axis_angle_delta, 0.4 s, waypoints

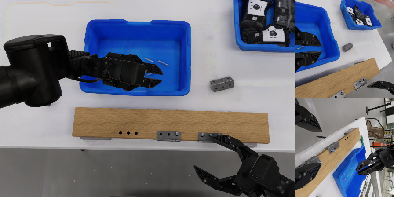R 243 -92 97, 44 75 -50, 86 -51 0, 80. L 441 33 119, 18 -65 -73, -91 16 -37, 13. Camera 152 5 854, 29 6 -95, 4 -100 -5

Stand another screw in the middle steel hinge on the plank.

right position: 0.0 0.0 0.0; gripper: 8.0
left position: 7.3 1.2 -2.8; rotation: 0.96 0.20 -0.19 26.2; gripper: 1.4
